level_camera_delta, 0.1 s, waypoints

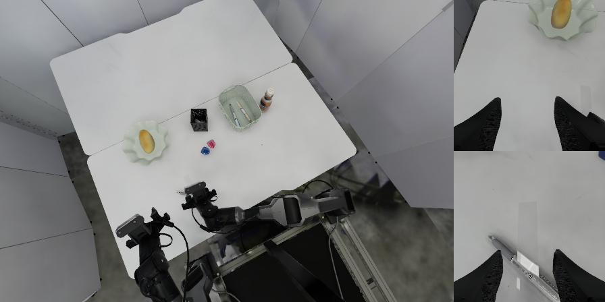R -122 861 32, -41 81 42, 88 22 42, 48. L -257 703 -56, -38 76 52, 81 0 59, 50. Camera 924, 2 97 24, 100 -2 0

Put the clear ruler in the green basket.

R481541516505500500501 L499500500499501500499
